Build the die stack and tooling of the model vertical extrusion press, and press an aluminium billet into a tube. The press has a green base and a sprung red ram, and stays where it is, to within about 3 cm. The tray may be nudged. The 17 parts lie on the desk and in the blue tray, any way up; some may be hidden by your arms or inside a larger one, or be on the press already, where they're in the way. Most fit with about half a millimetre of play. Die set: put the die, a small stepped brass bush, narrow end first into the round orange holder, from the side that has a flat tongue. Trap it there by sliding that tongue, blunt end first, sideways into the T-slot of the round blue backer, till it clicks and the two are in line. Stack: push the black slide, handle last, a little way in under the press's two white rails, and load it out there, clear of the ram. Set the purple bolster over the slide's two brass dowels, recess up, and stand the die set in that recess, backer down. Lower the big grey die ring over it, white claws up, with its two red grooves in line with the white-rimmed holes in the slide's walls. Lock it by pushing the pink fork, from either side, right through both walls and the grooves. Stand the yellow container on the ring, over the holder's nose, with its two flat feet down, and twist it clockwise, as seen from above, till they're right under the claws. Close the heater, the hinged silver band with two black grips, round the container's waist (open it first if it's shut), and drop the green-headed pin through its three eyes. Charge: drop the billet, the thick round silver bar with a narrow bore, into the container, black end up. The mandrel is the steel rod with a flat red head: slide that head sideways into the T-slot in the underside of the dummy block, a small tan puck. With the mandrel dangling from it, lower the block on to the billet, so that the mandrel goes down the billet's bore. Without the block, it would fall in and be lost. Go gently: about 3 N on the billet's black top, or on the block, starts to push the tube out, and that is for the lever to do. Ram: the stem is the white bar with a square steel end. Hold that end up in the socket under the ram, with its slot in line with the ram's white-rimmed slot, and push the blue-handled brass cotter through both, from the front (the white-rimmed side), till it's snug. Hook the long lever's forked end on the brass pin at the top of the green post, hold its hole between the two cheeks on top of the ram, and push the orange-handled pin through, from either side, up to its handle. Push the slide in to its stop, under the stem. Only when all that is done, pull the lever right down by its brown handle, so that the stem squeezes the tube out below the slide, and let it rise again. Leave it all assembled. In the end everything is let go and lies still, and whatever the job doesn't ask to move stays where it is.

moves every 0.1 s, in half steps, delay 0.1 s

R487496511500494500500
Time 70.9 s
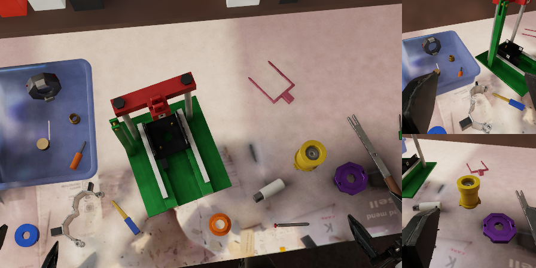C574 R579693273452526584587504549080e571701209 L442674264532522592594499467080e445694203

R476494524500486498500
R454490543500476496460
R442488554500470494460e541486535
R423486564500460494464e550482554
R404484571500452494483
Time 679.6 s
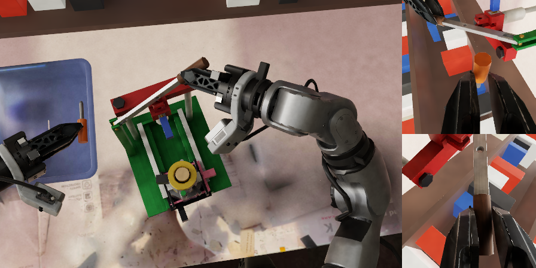C574 R501649316423544546441422477016e564659275 L465656299577531555465594496012e434655236

R494502498
R492502497
R492504497
R492504497
R492506497498502502490
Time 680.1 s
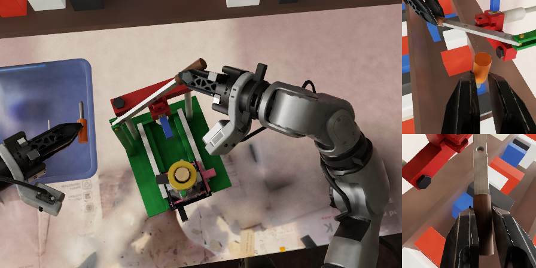C574 R500649315423544546442422477016e564659275 L465656299577531555465594496012e434655236

R492510497
R494510498498500504490
R494508496
R494508496500500504490
R496508496
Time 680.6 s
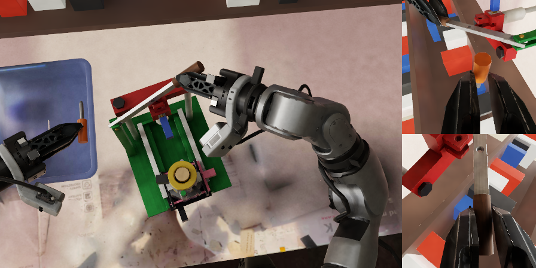C574 R499651315422543546444420478016e564661275 L465656299577531555465594496012e434655236

R496506498500500504490
R498504498
R498502498
hold
hold
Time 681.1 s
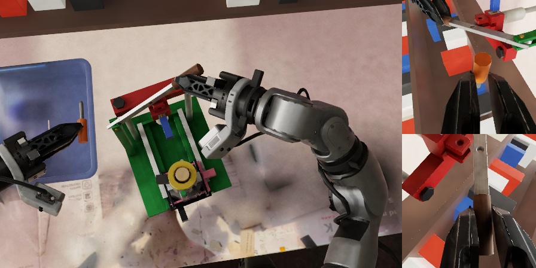C574 R499652315421542546445419479016e564663275 L465656299577531555465594496012e434655236

hold
R500502500498500502490
R500504500
R502504500498500504490
R502504502
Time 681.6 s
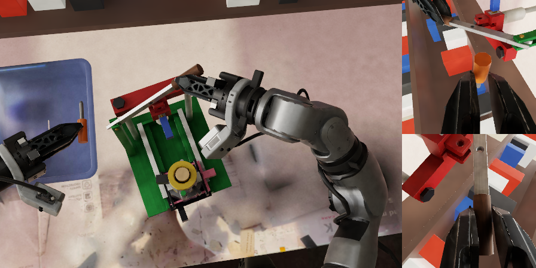C574 R499652315421541546446419479016e565663275 L465656299577531555465594496012e434655236

R502504502500500504490
R502504500
R502502500500500504490
R504502500
R504502502500500504490
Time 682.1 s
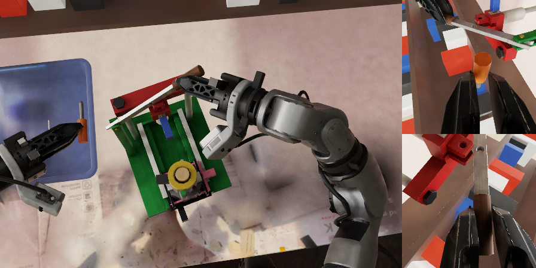C574 R500653315420539545448417480016e565665274 L465656299577531555465594496012e434655236

R504502502
R504502502500500504490
R504502500
hold
hold
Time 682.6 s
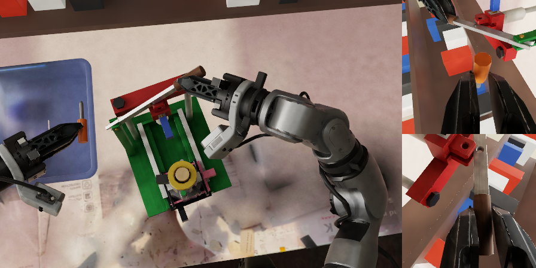C574 R500654315419538545450416481016e566666274 L465656299577531555465594496012e434655236

hold
hold
hold
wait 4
R504504502498500506490
R506508502497500508490
